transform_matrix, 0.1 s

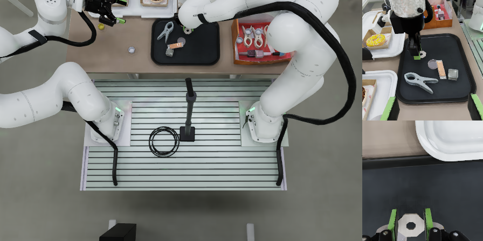R 398 -14 44, 0 0 -100, -9 -100 0, 36. L 352 251 216, -2 -90 -44, -100 2 0, 88. Camera -315 8 1108, 22 1 -98, 1 -100 -1
right matrix: 0.996 -0.085 -0.001 0.398 -0.085 -0.996 -0.004 -0.014 -0.001 0.004 -1.000 0.044; gripper: 0.036
left matrix: -0.008 -1.000 -0.015 0.352 -0.442 0.017 -0.897 0.251 0.897 -0.001 -0.442 0.216; gripper: 0.088

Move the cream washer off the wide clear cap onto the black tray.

right matrix: 0.996 -0.085 0.001 0.401 -0.085 -0.996 -0.001 -0.016 0.001 0.001 -1.000 0.035; gripper: 0.000
